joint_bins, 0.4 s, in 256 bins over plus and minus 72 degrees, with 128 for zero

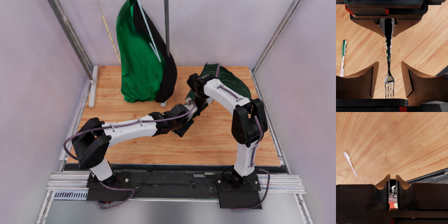R joints 28 114 95 -71 -7 72, 302 -89 99, -6 9 -99, -70 -71 -2, 15. L joints -57 98 66 -18 -9 -9, 249 -40 100, 47 -45 -76, -70 -71 -1, 52. Camera -111 12 859, 51 2 -86, 2 -100 -1

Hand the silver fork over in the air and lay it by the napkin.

128 129 129 127 128 128 0 128 127 128 128 128 128 155
